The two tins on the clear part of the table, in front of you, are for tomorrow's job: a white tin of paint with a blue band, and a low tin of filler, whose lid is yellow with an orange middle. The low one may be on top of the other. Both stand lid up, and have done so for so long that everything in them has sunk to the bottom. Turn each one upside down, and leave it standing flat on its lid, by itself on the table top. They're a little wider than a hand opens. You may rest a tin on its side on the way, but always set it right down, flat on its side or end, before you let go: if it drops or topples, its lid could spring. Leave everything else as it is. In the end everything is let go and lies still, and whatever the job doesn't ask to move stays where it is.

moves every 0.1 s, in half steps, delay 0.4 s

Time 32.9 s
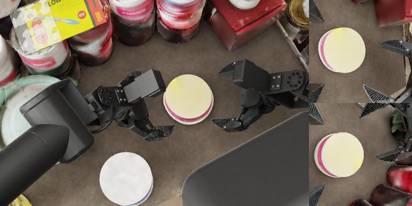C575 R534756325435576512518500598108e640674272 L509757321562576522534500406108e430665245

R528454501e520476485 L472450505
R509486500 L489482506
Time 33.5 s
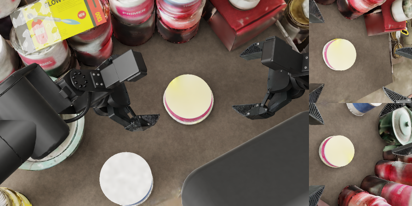C575 R541736327435575512518499598108e648664271 L502737321562575522534500406108e422657239

hold
hold
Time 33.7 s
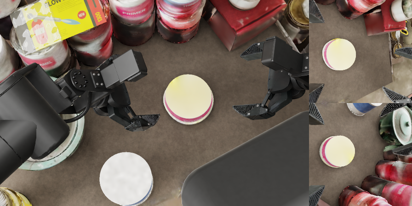C575 R541736326435575512518499598108e649664271 L502737321562576522534500406108e422657239

hold
hold
hold
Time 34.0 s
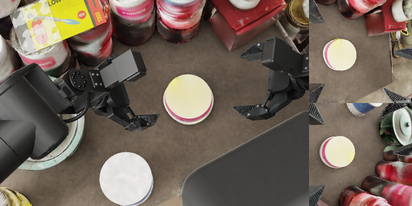C575 R541736326435575512518500598108e649664271 L501737321561576522534500406108e421657239

hold
hold
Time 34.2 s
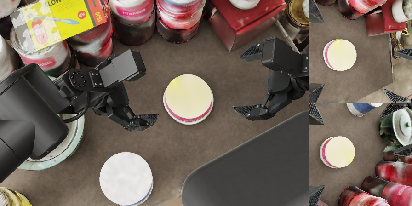C575 R541736326435575512518500598108e649664271 L501737321561576522534500406108e421657239

hold
hold
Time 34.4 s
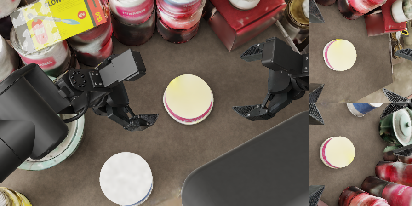C575 R541736326435575512518500598108e649664271 L501737321561576522534500406108e421657239

hold
hold
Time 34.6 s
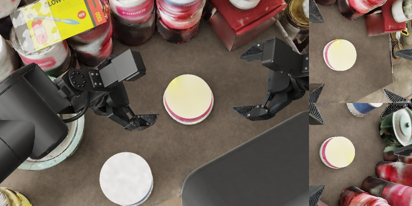C575 R541736326435575512518500598108e649664271 L501737321561576523534500406108e421657239

hold
hold
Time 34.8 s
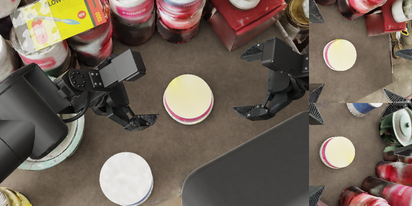C575 R541736326435575512518500598108e649664271 L501737321561576523534500406108e421657239

hold
hold
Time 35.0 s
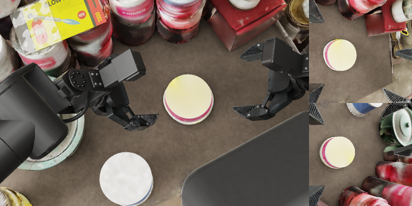C575 R541736326435575512518500598108e649664271 L501737321561576523534500406108e421657239

done
